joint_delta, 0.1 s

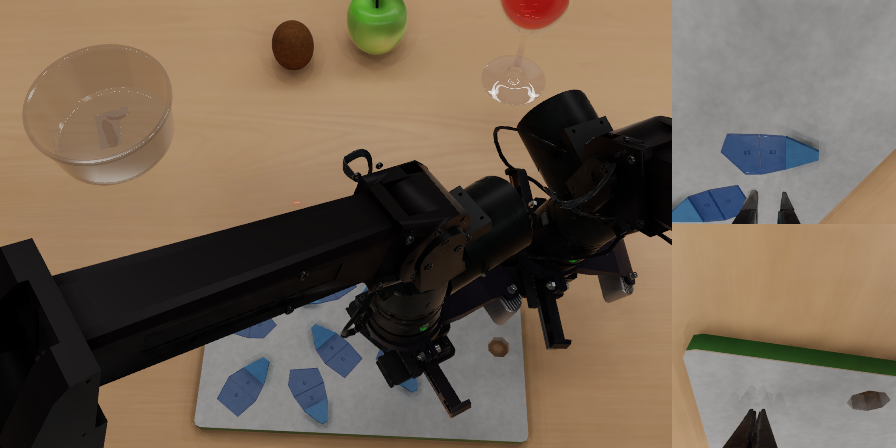R joints 22 103 68 -44 -17 107, 309 -118 33, 0 34 -94, -99 -11 -4, 0. L joints -56 120 98 -68 -2 6, 232 -22 54, -1 2 -100, -88 -48 0, 10. Camera 3 2 722, 48 4 -88, 2 -100 -4

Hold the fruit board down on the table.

R505507488518504495500 L492502492513503493541
